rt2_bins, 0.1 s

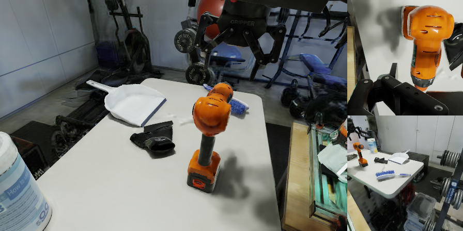R 388 368 289, 8 -6 -99, 98 16 7, 87. Camera 303 751 437, 39 -73 -55, -87 -49 4

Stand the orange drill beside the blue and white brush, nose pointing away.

0 129 128 128 128 129 127 0
